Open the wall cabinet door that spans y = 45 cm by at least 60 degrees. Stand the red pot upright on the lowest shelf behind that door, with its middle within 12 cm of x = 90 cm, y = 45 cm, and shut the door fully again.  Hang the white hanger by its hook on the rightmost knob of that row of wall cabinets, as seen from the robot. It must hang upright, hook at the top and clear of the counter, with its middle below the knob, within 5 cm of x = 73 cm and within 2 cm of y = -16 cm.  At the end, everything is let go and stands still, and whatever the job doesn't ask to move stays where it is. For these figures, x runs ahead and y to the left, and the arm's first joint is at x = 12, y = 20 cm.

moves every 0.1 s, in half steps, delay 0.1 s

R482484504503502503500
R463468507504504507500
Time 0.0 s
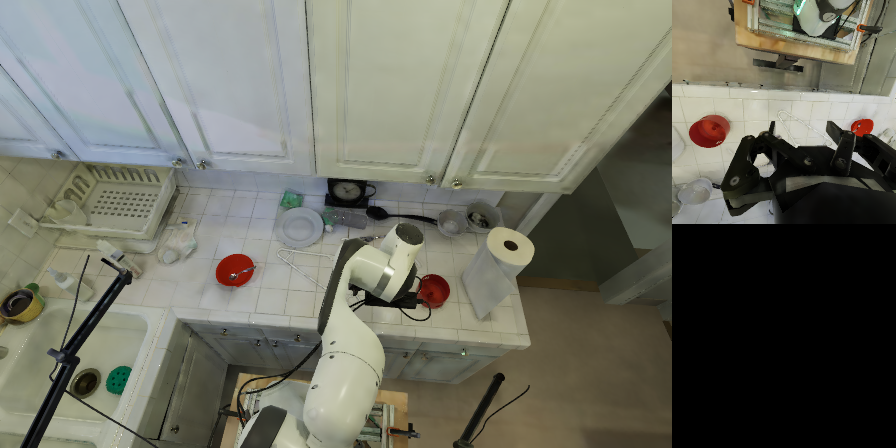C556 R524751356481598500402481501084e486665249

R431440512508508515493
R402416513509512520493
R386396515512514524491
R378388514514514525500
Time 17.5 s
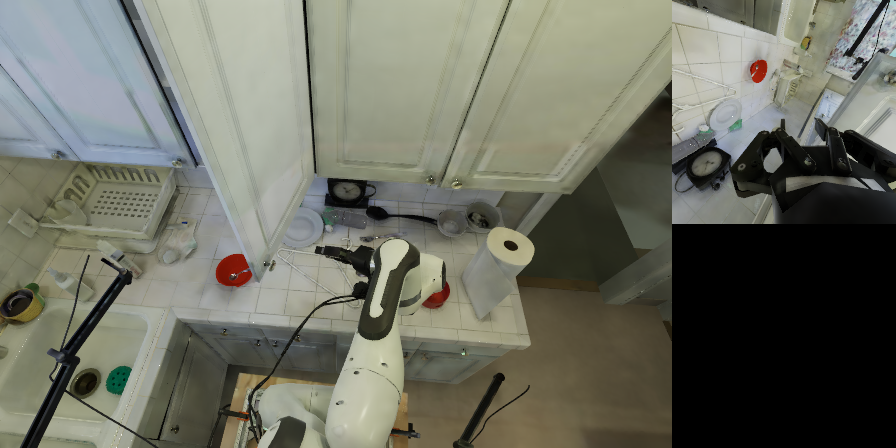C556 R489719376417538542451416477052e492667245

R553566516499518478500
R564574520498522476500
R552564512497516480500
R556568511495516479495
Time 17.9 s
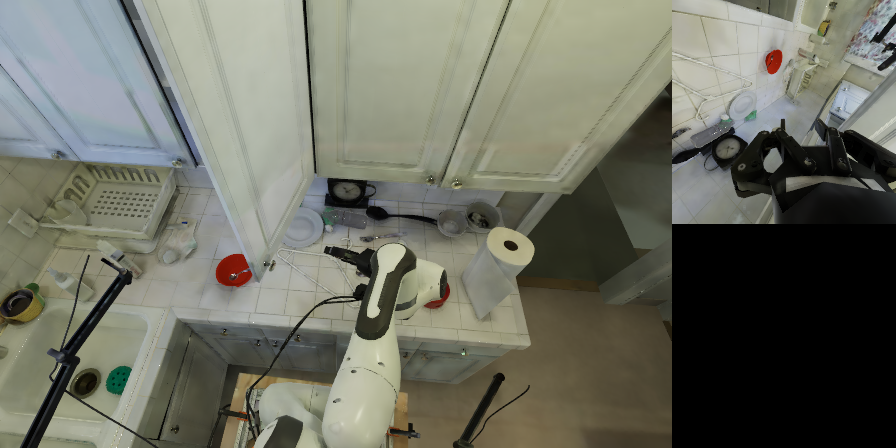C556 R496726380426543551442420483052e491667245

R563572514495516479495
R572578518494518477500
R559566513495514479500
R562566512495514479500
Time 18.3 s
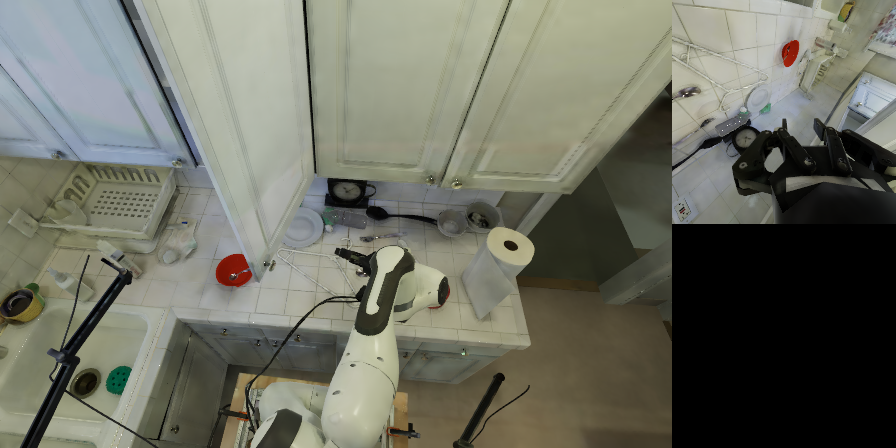C556 R505734384435549558435425490047e490666247

R567566513495514479500
R577572513494516477500
R562560508495512481500
R563562508495512481495
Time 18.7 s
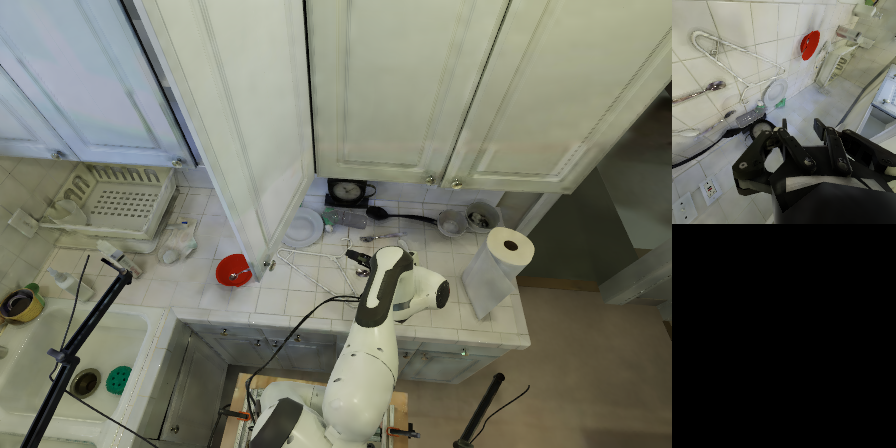C556 R514742387445555563427431497047e490664251

R570562508495514481495
R578566510495516481500
R563556508496510484500
R567556505496510482500
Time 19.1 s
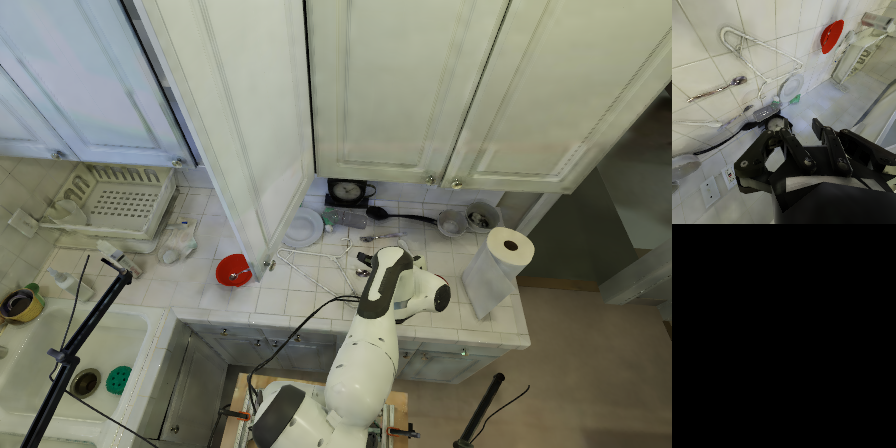C556 R523750388455561566422438505042e491663255

R577558504495512481500
R587560504495514481500
R573550503496510484500
R575550503496508482500
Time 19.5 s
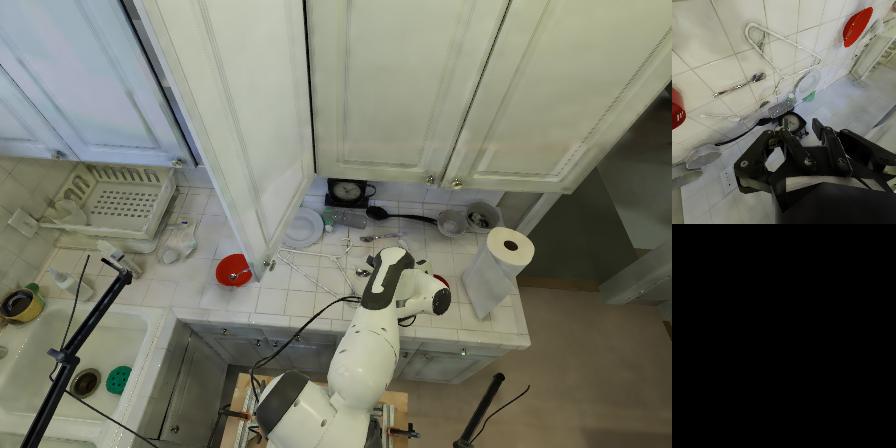C556 R533757389466565568418444512042e492662261

R583552503495510481500
R591554503495512479500
R575546503496508482500
R579546502496508482496
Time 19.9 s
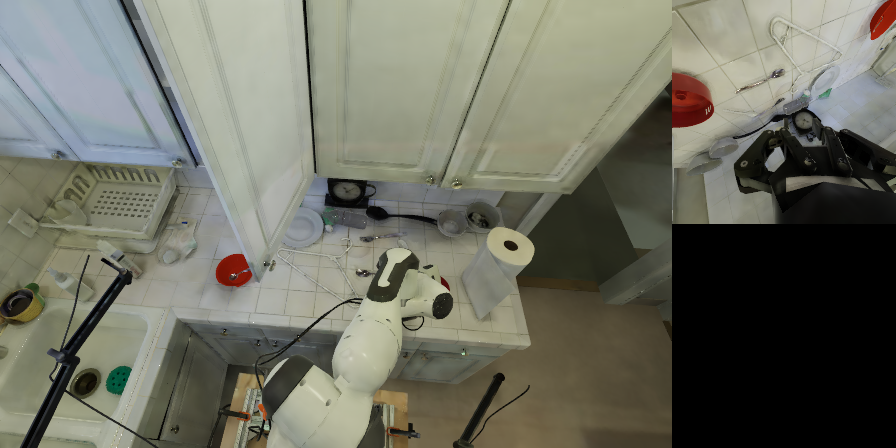C556 R543764389476568569415452518042e493661267

R584548501495508481500
R594552498495510479500
R576544500496508482500
R578544500493508481500
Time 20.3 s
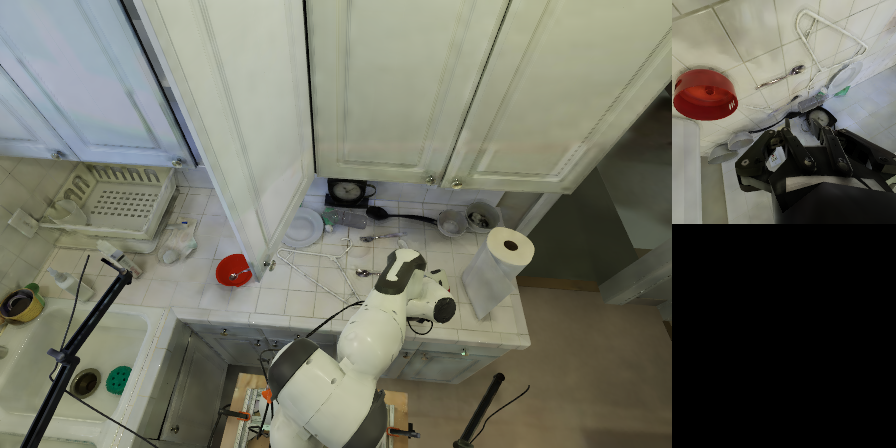C556 R555770387487571569412460526038e495661274

R582544499493508479500
R591546495493510477500
R575540497493506481500
R579540494493506481500
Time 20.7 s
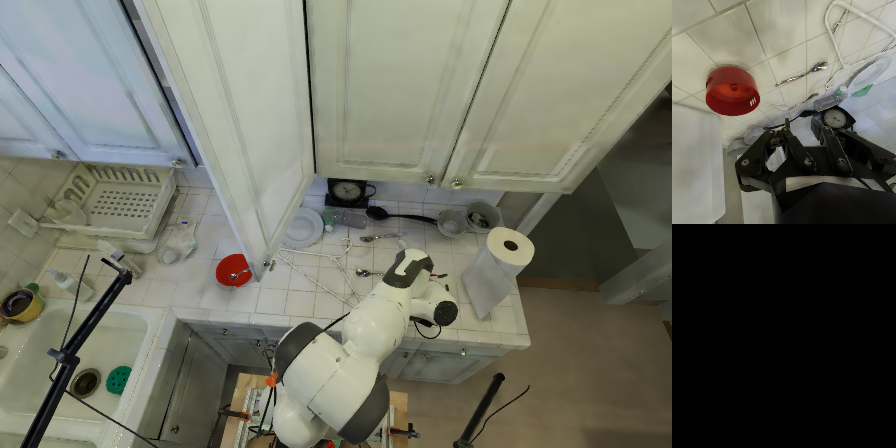C556 R565775386497573568411467531038e496661280

R584540490493508479500
R596542488494510475500
R578536490493506479500
R581536487493506479500
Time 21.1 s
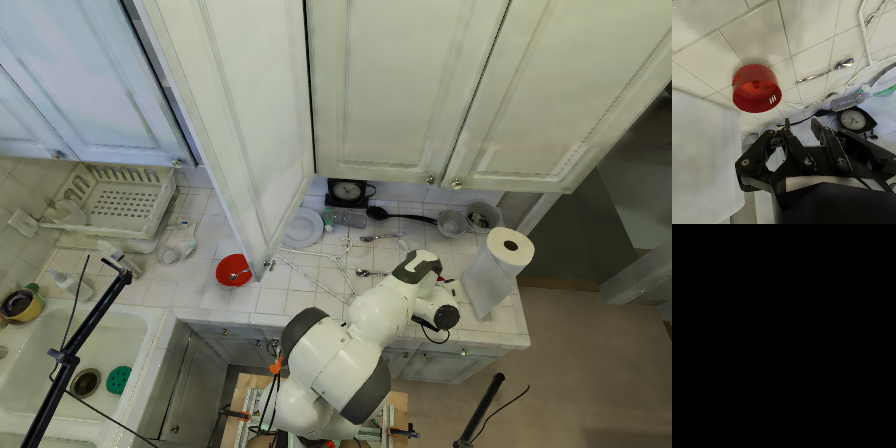C556 R575780383507574567411475537038e498662288

R587536484493508477500
R594536480492508475500
R582534483491506480500
R576530484491506481500
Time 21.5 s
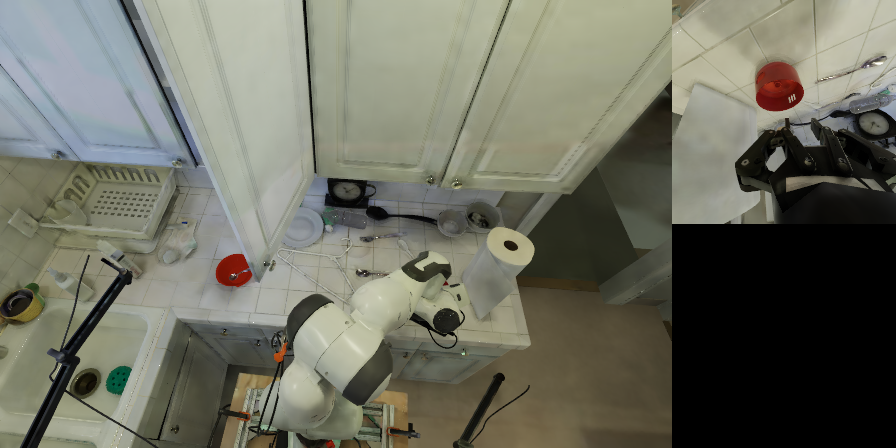C556 R587784380519575564411486543038e500664296

R571526485494506483500
R565522487494504485500
R558520486494502485500
R553518488495502487500
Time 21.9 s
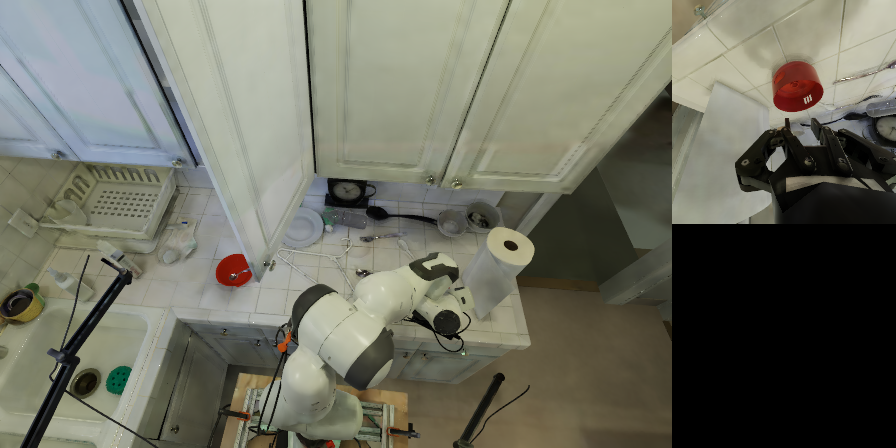C556 R593787378525575562412491547038e501665301

R545514491495502489500
R541514492496502491500
R539512493496500491500
R537512491496500491500
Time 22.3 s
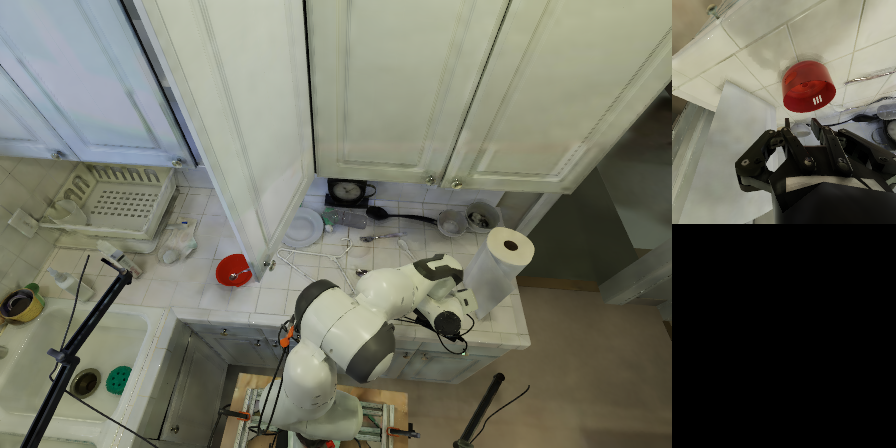C556 R598788377529574560413495549038e502666304

R537512491496500491500
R531510493496500493500
R526508496496498493500
R522506499499498494500
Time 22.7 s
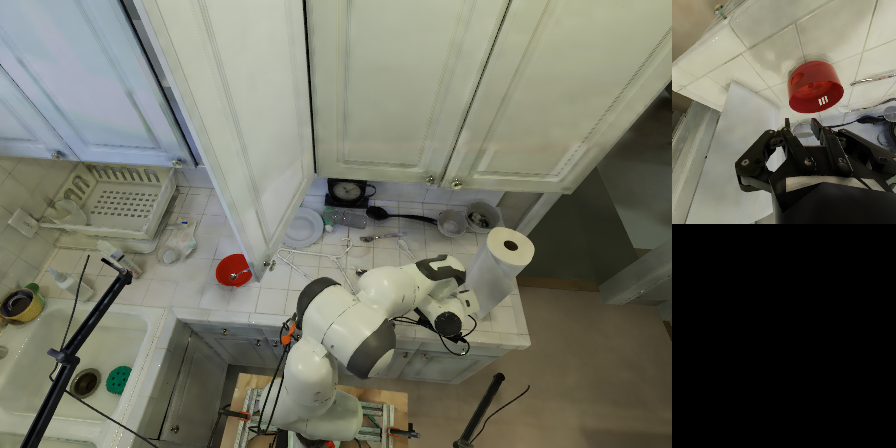C556 R600789376532574559413497550038e503667306

R520506499
R518506498
R518506498
R514506499
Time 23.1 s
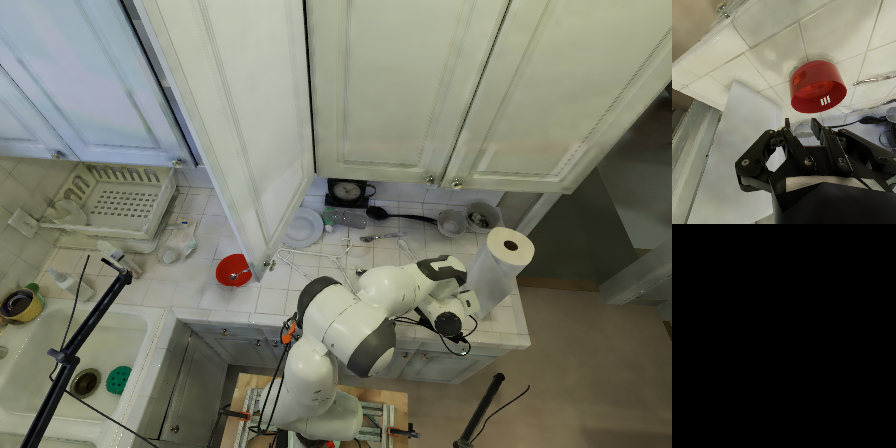C556 R601789375533574559413498550038e503668306

R509504502
R501502506
R497502507
R497500505
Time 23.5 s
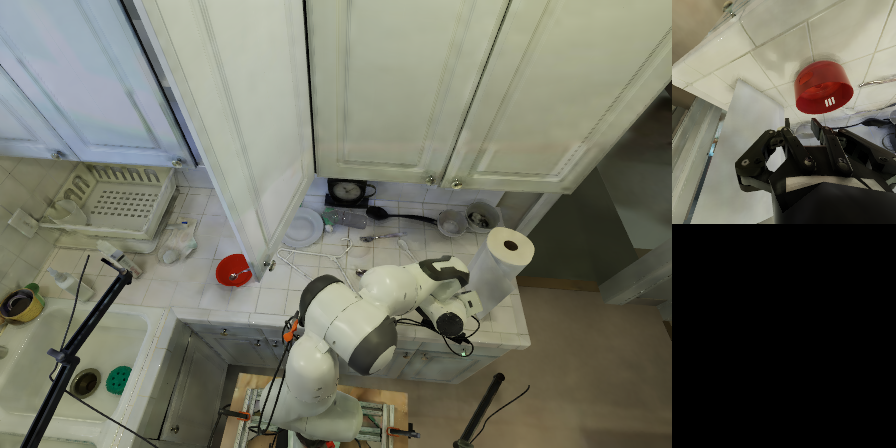C556 R603790375533574558413500550038e504668307

hold
hold
hold
hold
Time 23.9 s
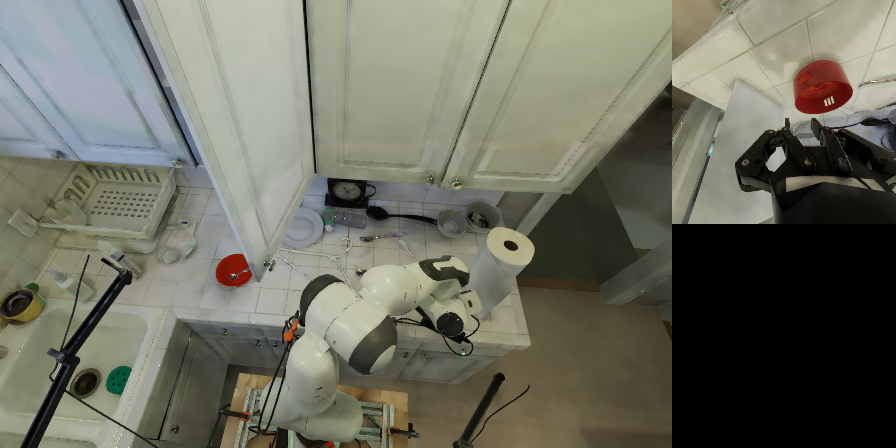C556 R603790375533574559413500549038e504668308

hold
R501514504
R504532509
R507548513
R511558514
R513560513
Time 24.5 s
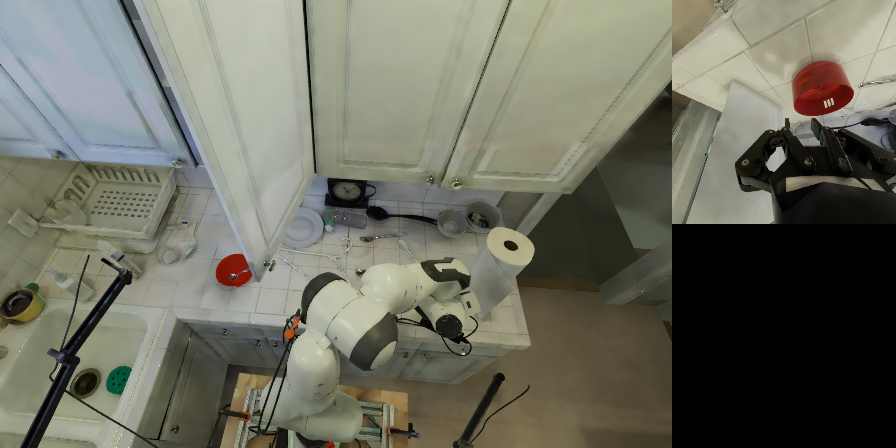C556 R603793377533573560413499549038e505670310

R515556513
R515550511
R514544509
R514538507
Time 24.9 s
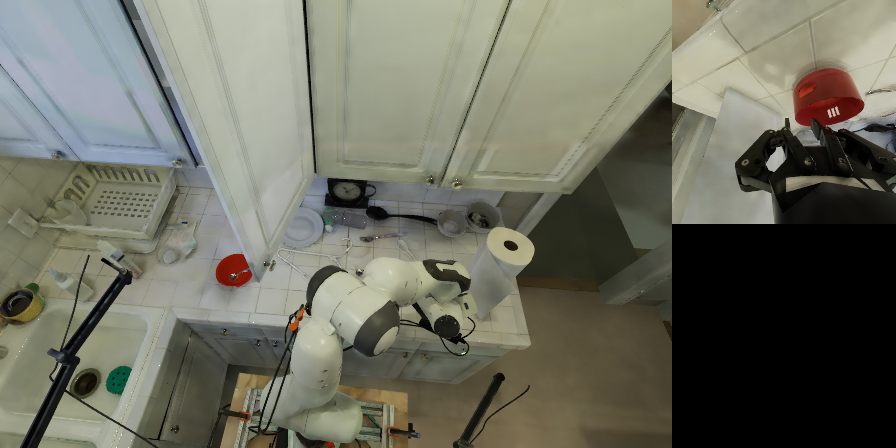C556 R604802379532573560413499549038e507674317

R512536507
R509524504
R509516502
R506508501498502499462
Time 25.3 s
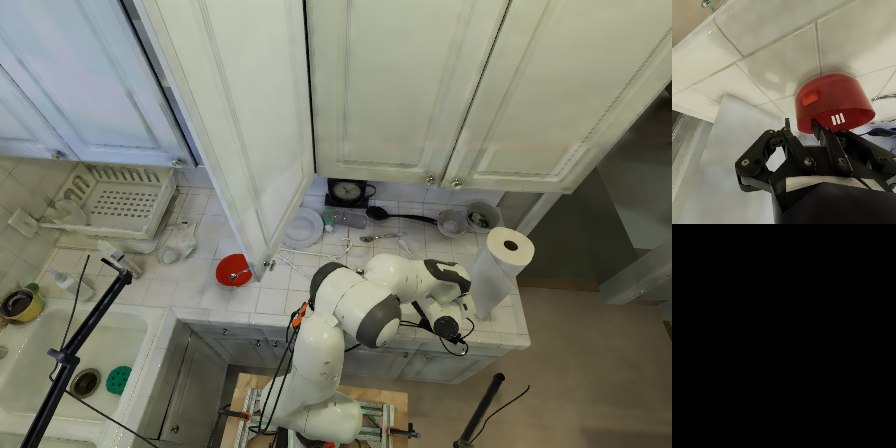C556 R605806379532574559413499549038e508677321

R504502501498502499462
R502500500498502499465
R502502500498500499475
R501502498498500499485
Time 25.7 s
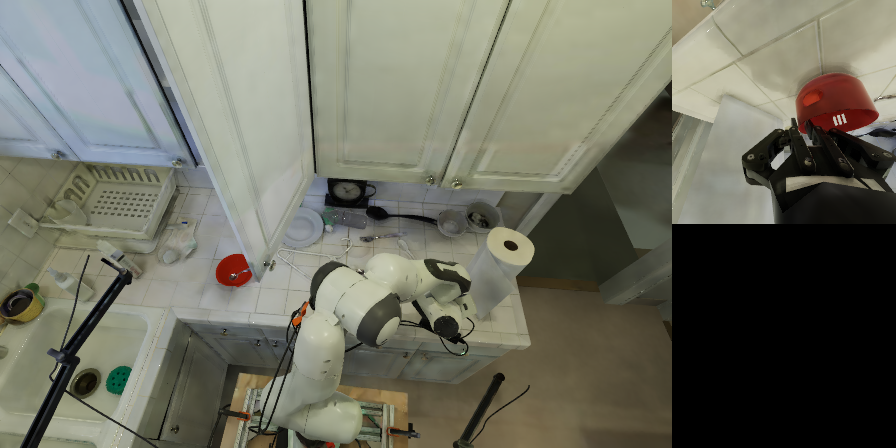C556 R605806380533574559413499549011e508678322

R501502498498502500494
R501502498
R501502498
hold
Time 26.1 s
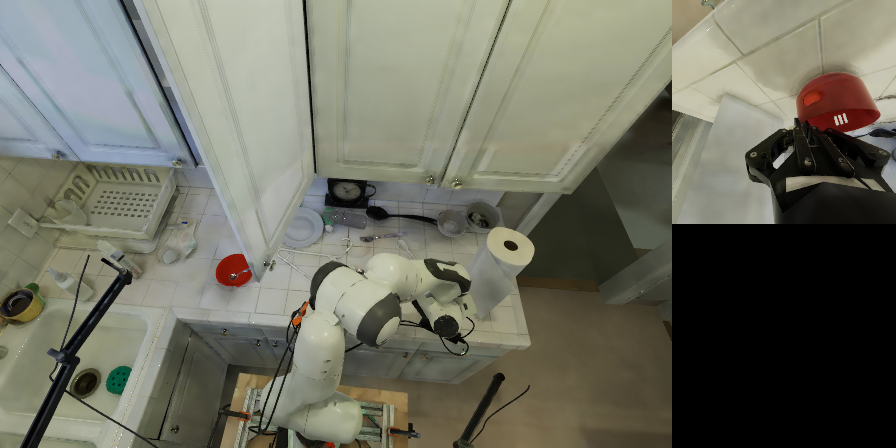C556 R605806380533574559413499549005e508678322

hold
hold
hold
hold
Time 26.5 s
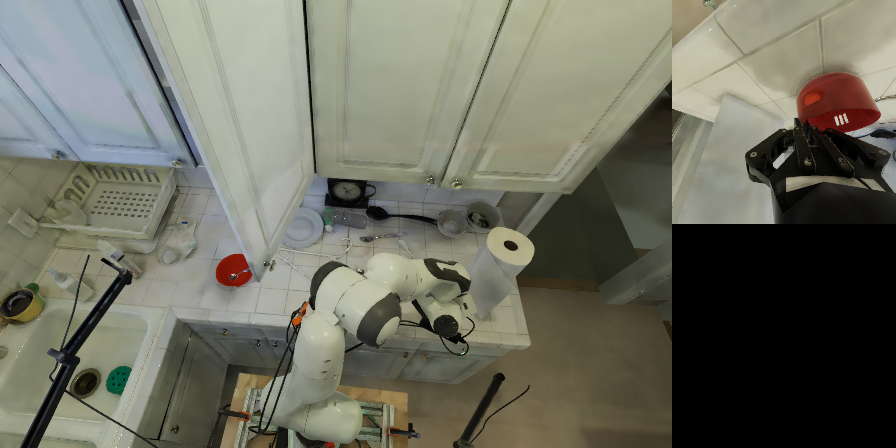C556 R606806380533574559413500549005e508678322

R500482498500500500496
R498460500500498500496
R499436502
R495412505502494501496
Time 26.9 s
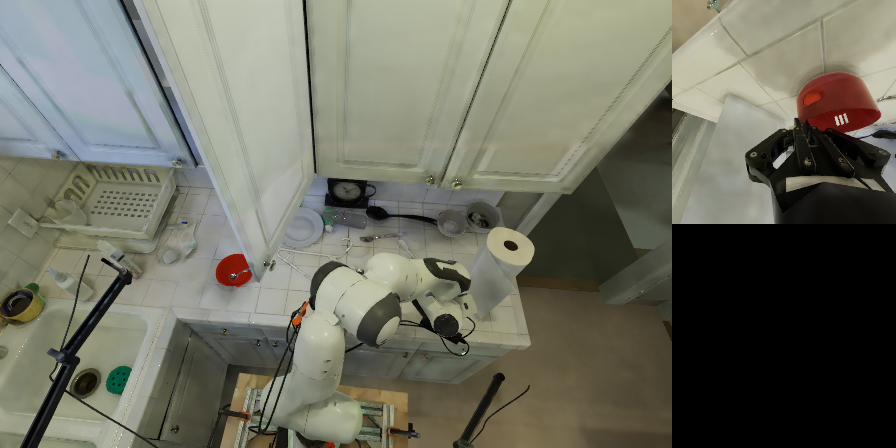C556 R606805379534575557413501550005e508677321

R491420506504494501496
R487438505504496501496
R482464500
R478482495
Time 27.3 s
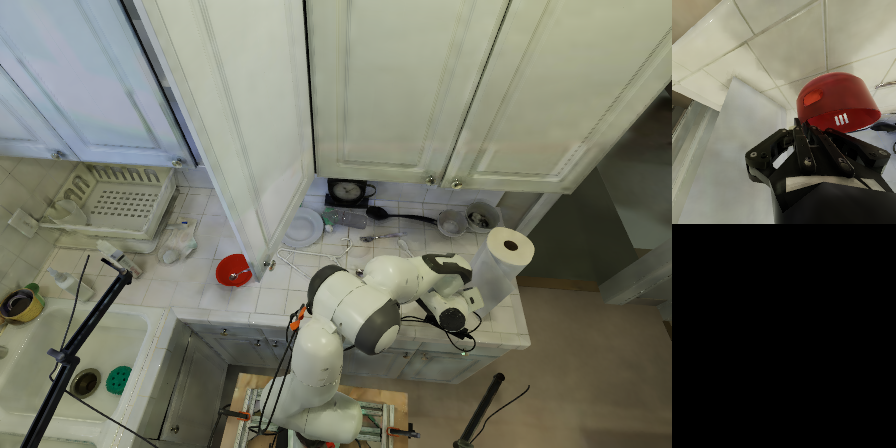C556 R608796380534574558413501549005e507674317

R476490495
R477488497
R479486499
R485486499
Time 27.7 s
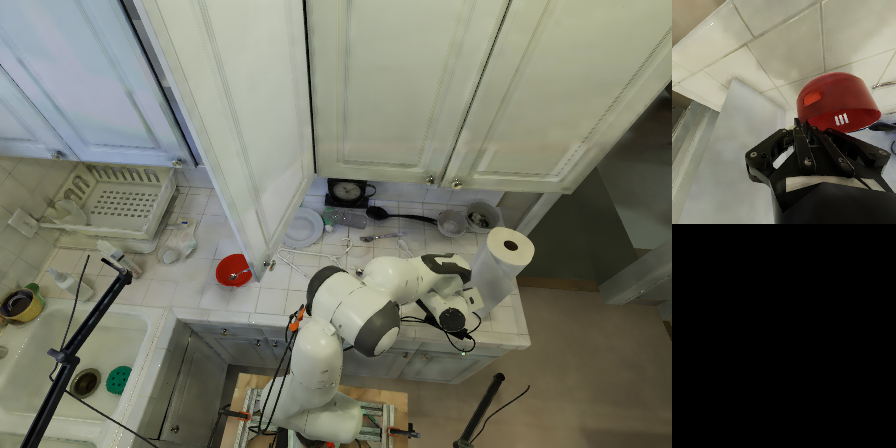C556 R607796380533575558413501549005e507673316

R492490500
R498496499
hold
hold
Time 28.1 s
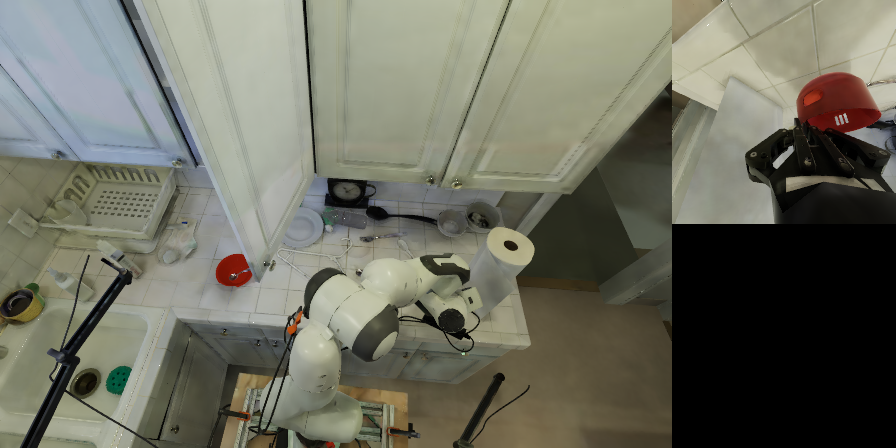C556 R605794379532574559412500548005e506672314

R502504501
R503502503
R503502503
R504502501
R504502501
R504502501
R503502503
R503504503
R496482507500496500496
R490462511499494502496
R479426517500492502496
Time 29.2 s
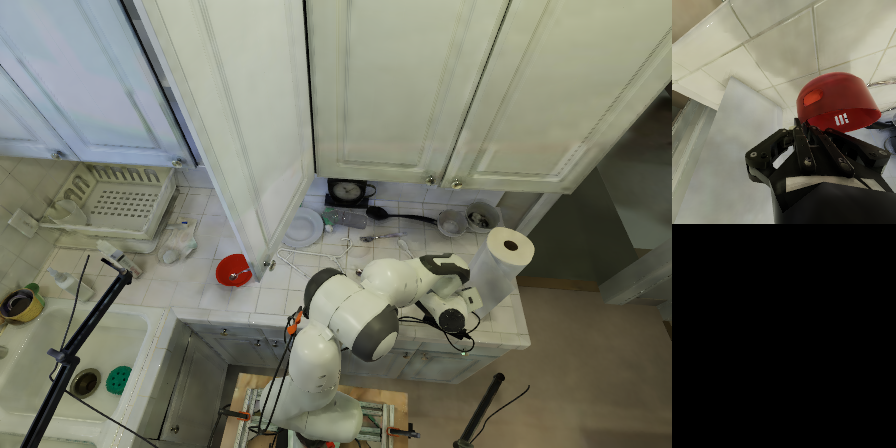C556 R605794380531575559412500547005e505671313

R471394523502492501496
R460378522502492501496
R449376518502494501496
R440388514503496503496
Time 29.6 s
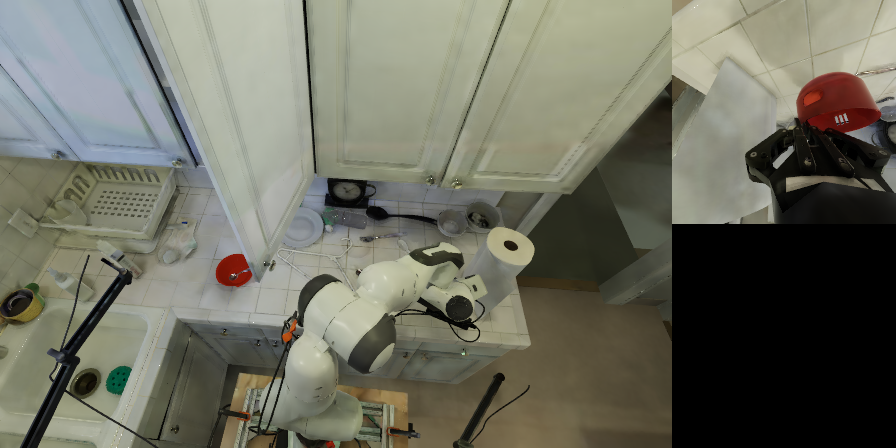C556 R603782384527576559409500542005e503668306

R435398511503496503496
R432412510501498504496
R431420512
R427430513501504504496
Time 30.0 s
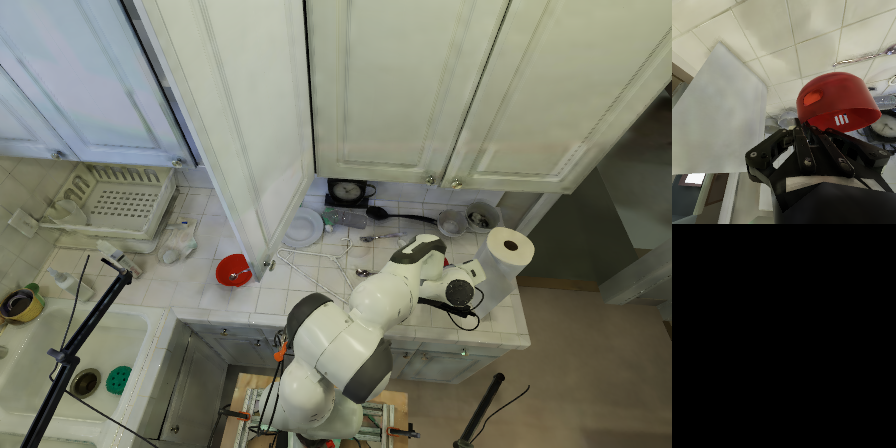C556 R595768388524578559408499539005e499663294

R424438516500506502496
R421448515500508500496
R423456512500510500496
R421466506500512498496
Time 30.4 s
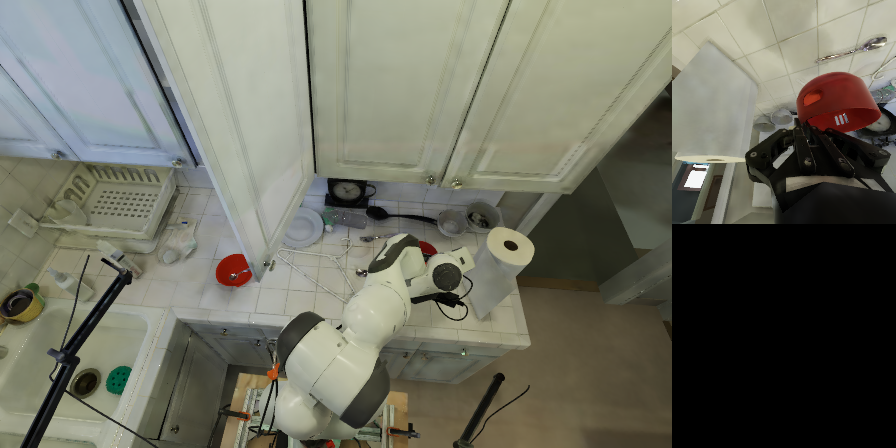C556 R585760392523579556409498541005e496661284

R423472504500514498496
R418480501499516496496
R413486498501518496496
R410494495501518496496
